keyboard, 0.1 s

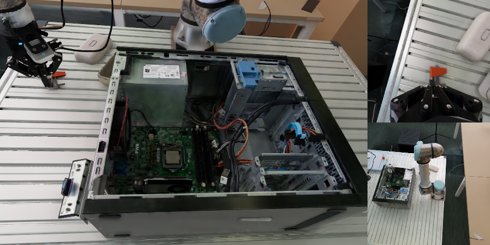R -339 467 468, 0 100 0, 95 0 31, 3. Camera 484, 8 80 60, 99 -10 0

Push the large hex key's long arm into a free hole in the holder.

> z13
